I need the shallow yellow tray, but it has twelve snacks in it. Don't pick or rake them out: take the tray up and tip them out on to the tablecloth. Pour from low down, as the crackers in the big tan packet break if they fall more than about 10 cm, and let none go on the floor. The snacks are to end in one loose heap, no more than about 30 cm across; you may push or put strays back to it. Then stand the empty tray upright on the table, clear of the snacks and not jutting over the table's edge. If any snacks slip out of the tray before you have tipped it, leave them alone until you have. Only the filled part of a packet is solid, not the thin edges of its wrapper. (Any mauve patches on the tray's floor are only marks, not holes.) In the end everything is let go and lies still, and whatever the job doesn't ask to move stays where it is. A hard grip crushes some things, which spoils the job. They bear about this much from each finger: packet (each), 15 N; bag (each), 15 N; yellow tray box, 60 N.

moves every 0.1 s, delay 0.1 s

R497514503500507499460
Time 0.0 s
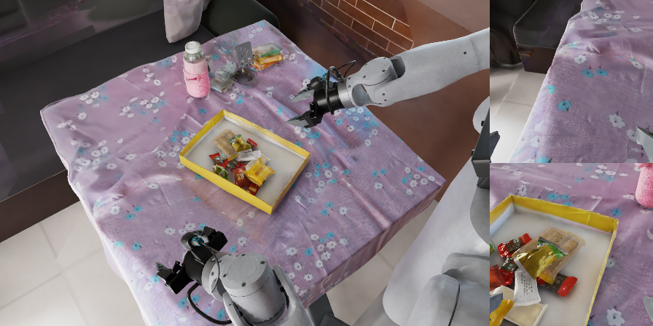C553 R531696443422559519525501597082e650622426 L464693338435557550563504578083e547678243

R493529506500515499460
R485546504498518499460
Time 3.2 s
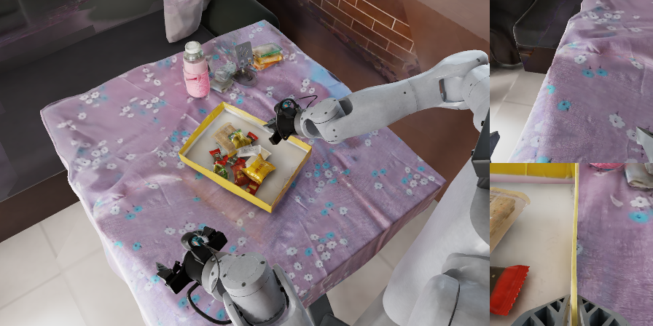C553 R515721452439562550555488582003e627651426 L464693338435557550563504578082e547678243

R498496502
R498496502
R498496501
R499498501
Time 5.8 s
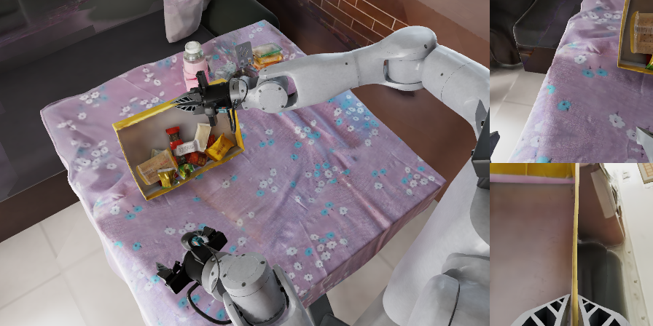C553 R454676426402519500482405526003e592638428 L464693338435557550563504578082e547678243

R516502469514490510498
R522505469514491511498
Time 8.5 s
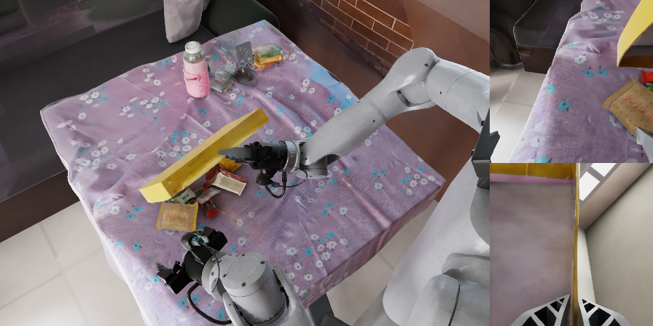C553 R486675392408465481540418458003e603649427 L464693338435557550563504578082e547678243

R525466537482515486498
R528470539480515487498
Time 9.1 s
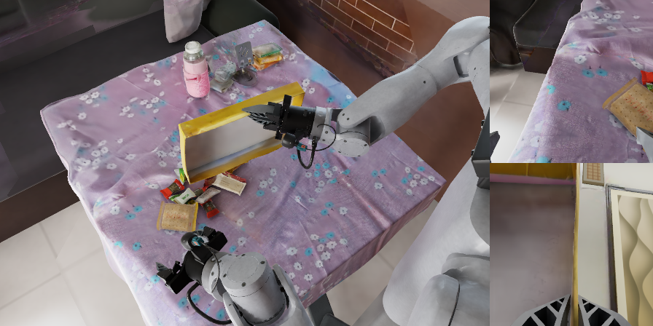C553 R502664417403499524501400498003e629633432 L464693338435557550563504578082e547678243

R528494537477515493498
R528497537477515494498
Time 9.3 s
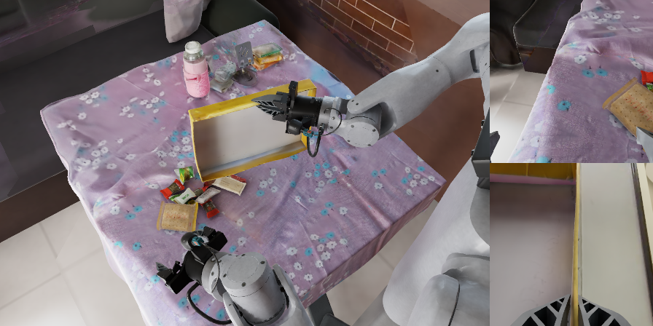C553 R506664423405508532496401512003e634630432 L464693338435557550563504578082e547678243

R527502537477515495498
R527507537477515497498
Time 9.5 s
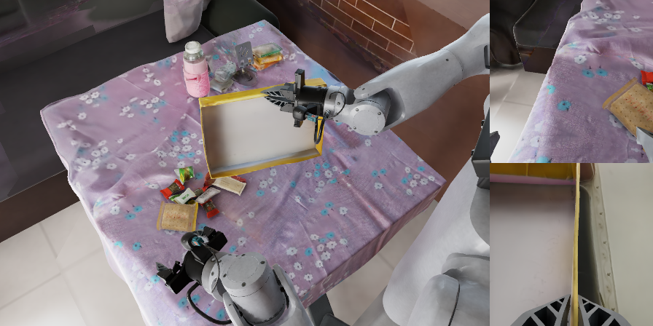C553 R512666430410520540493405530003e639627431 L464693338435557550563504578082e547678243

R527511537477515498498
R527517539476516500498
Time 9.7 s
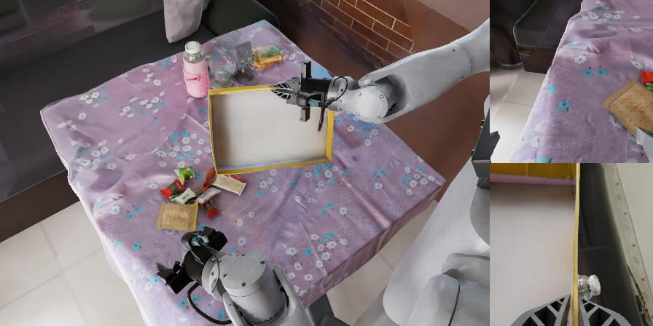C553 R517668437416530545494412548003e643625429 L464693338435557550563504578082e547678243

R527522540476516501498
R528529540476516501498
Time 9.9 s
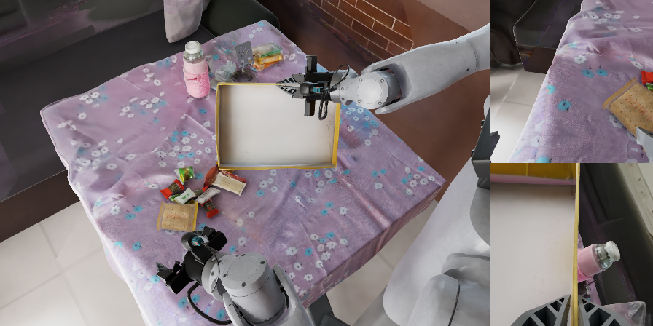C553 R522673445421539547500423564003e646623428 L464693338435557550563504578082e547678243

R528532539476516503498
R528538539477516504498
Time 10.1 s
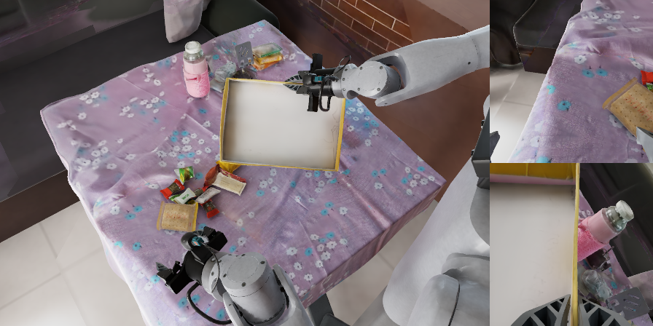C553 R527679453426547548509437577003e649622427 L464693338435557550563504578082e547678243

R529544539477516505498
R528550537477515506498
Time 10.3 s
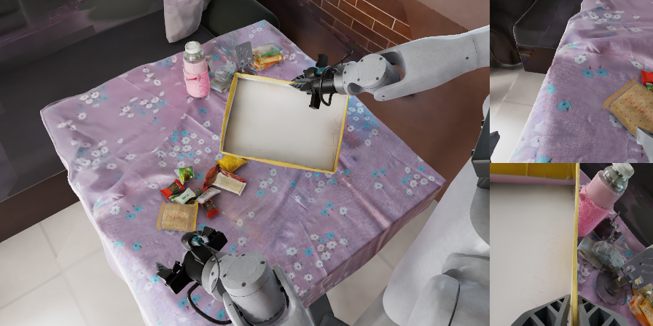C553 R534690462431555547524456587003e650622427 L464693338435557550563504578082e547678243

R528553537478515507498
R525554533480514508498
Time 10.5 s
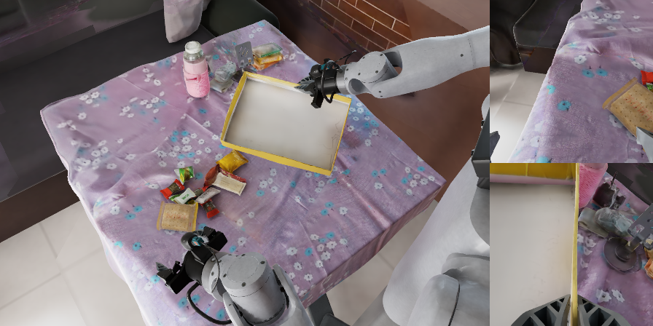C553 R539701470432559545536473589003e649623427 L464693338435557550563504578082e547678243

R523553530482512508498
R521548526486510506498
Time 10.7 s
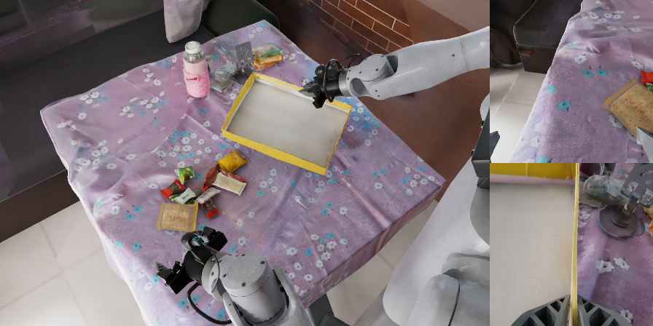C553 R543708475432560543543485589003e647624428 L464693338435557550563504578082e547678243

R519542524490510505498
R513534517494508503498
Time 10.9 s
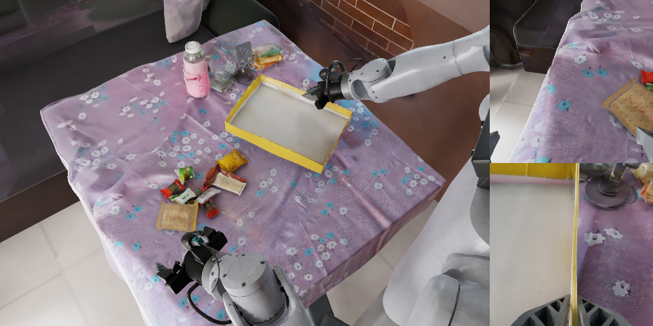C553 R548719482433561543552497585003e643628429 L464693338435557550563504578082e547678243

R510530512497505501498
R503523504498502501498
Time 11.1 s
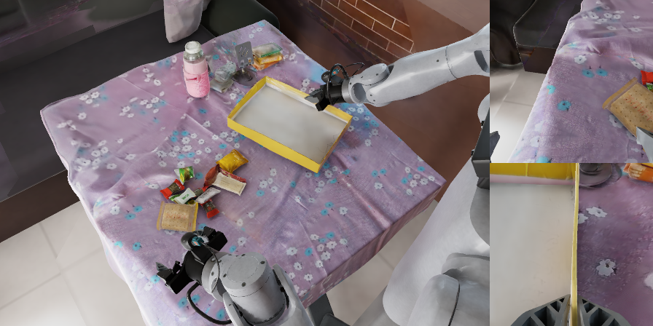C553 R549724484435561544555499583003e642630429 L464693338435557550563504578082e547678243

R501518500
R498509498
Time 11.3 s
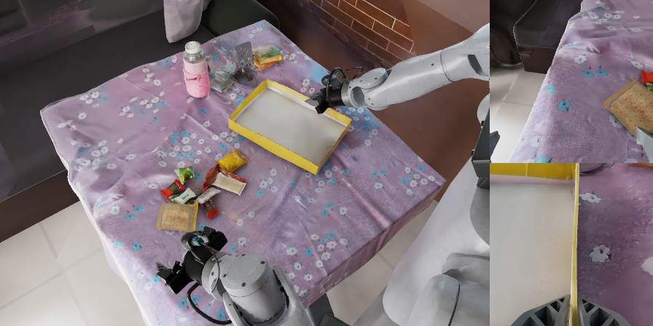C553 R550729485435562544556500583003e640633430 L464693338435557550563504578082e547678243

R499503499
hold
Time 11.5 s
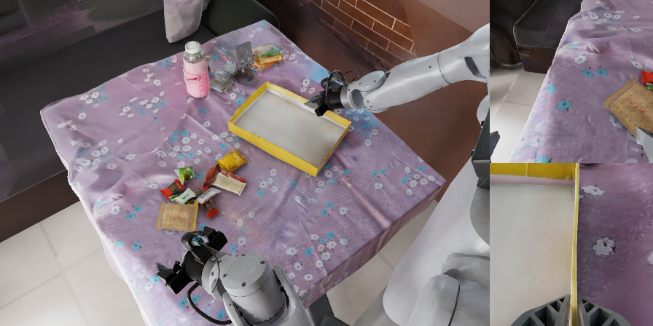C553 R550730485435562544556500583003e639634430 L464693338435557550563504578082e547678243

hold
hold
hold
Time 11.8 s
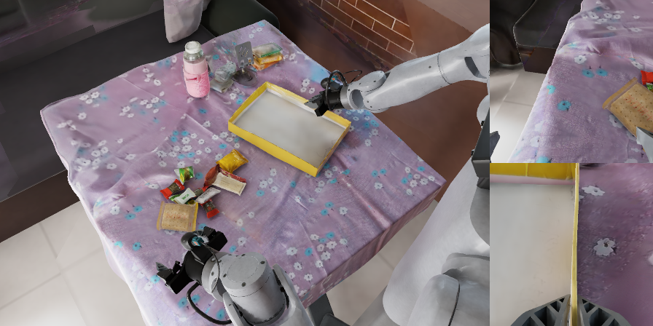C553 R550730485435562544556500583003e639634430 L464693338435557550563504578082e547678243

hold
R500500500500500500528
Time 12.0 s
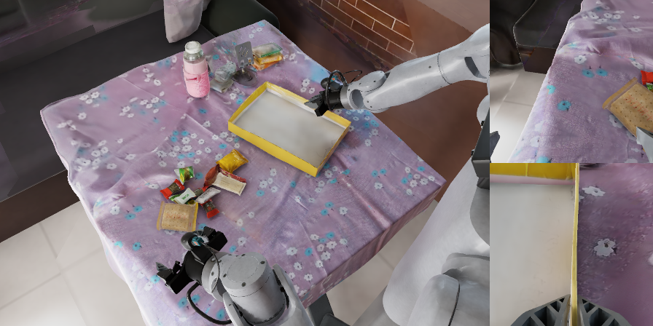C553 R550730485435562544556500583003e639634430 L464693338435557550563504578082e547678243

R500500500500500500528
R500500500500500500519
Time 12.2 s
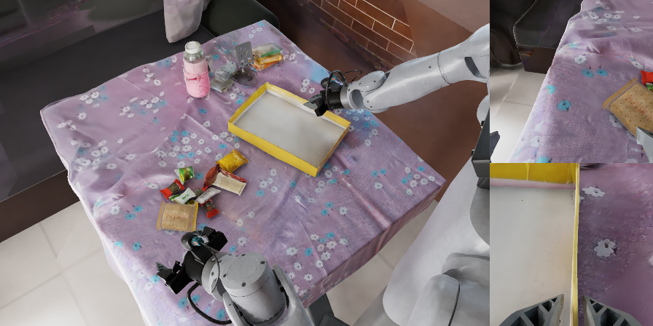C553 R550730485435562544556500583019e639634430 L464693338435557550563504578082e547678243

hold
hold
